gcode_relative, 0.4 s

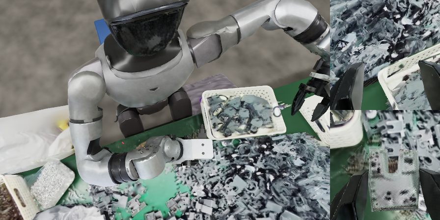R 213 62 104, 18 56 -81, 95 -31 0, 44. L 217 368 176, 64 -51 -58, -61 -79 2, 49. Camera 211 -34 668, -26 9 -96, 32 95 0

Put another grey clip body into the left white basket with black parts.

T1 G91 G1 X-20.5 Y35.2 Z7.3 A0.1 B0.0 C9.0 S0.0
T2 G91 G1 X0.0 Y0.0 Z0.0 A0.0 B0.0 C0.0 S49.3
